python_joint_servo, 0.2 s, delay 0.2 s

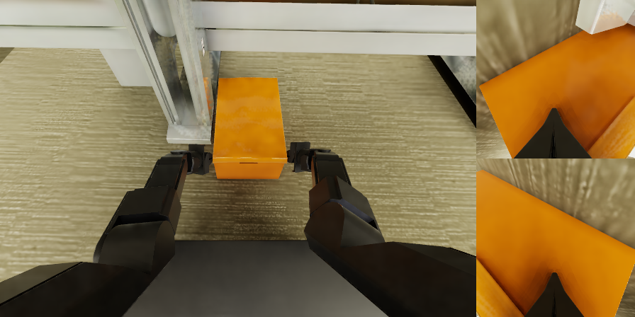R joints -28 -7 -34 -38 -55 -20 46, 628 -148 102, 55 52 -66, -77 2 -63, 0. L joints 24 1 5 39 84 24 -36, 620 117 97, 53 -54 -66, 78 0 63, 0. Torso joints 318. Base. Camera 220 25 777, 50 0 -87, 0 -100 0
right.servo_j([-0.489, -0.115, -0.585, -0.662, -0.954, -0.355, 0.800])
right.gripper.move(0.000)
left.servo_j([0.427, 0.016, 0.096, 0.678, 1.463, 0.420, -0.621])
left.gripper.move(0.000)
torso.move(0.318)
base.move(0.000, 0.000, 0.000)

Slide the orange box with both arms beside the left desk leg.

right.servo_j([-0.509, -0.140, -0.534, -0.597, -0.982, -0.343, 0.780])
left.servo_j([0.465, 0.004, 0.040, 0.607, 1.537, 0.402, -0.632])
